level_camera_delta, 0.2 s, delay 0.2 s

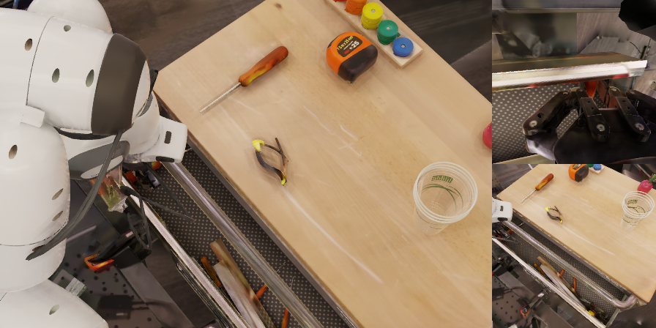R -199 1336 621, -8 99 10, -59 -13 80, 26. Camera 1231, 0 90 43, 100 0 0

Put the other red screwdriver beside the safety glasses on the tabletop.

R494499496495498508507
